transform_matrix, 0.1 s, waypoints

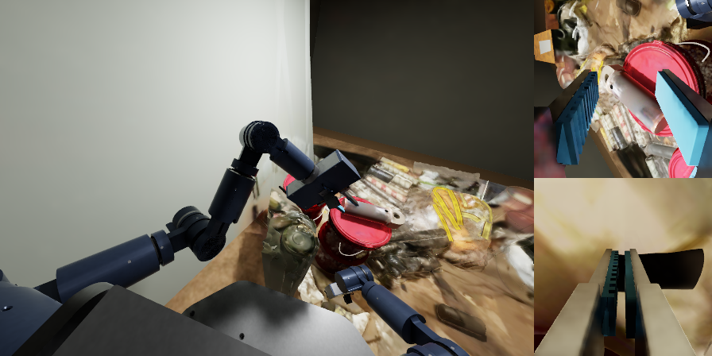R 486 -220 -359, 7 5 -100, -53 85 0, 4. L 504 -95 224, 19 -73 -65, -17 63 -76, 34. Base. Head 18 42. Camera 146 26 593, 71 23 -66, 31 -95 1
right matrix: -0.847 -0.527 0.073 0.486 -0.525 0.850 0.048 -0.220 -0.087 0.002 -0.996 -0.359; gripper: 0.004
left matrix: -0.966 -0.169 0.194 0.504 -0.257 0.632 -0.731 -0.095 0.001 -0.756 -0.655 0.224; gripper: 0.034
base: 0.000 0.000 0.000
head: 0.313 0.730

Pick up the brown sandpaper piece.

right matrix: -0.848 -0.524 0.081 0.486 -0.522 0.852 0.045 -0.223 -0.092 -0.004 -0.996 -0.359
left matrix: -0.966 -0.173 0.190 0.504 -0.257 0.636 -0.728 -0.095 0.005 -0.752 -0.659 0.224; gripper: 0.035
head: 0.311 0.730
